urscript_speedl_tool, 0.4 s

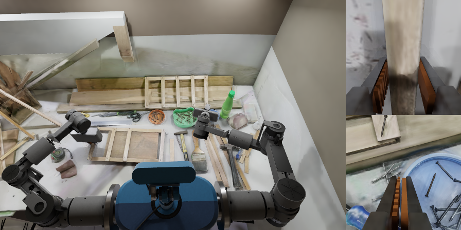R 199 1069 726, 20 74 64, 96 -1 -29, 2. L -452 1073 519, 0 100 1, 100 0 -4, 22. Camera 1100, -1 83 55, 100 1 0

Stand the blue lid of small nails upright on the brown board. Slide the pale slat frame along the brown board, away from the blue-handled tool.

speedl(in_tool([0.015, -0.007, -0.024, 0.00, 0.00, 0.00]), a=5) # right
rq_move(255) # right
speedl(in_tool([-0.002, -0.028, 0.000, 0.00, 0.00, 0.00]), a=5) # left
rq_move(255) # left
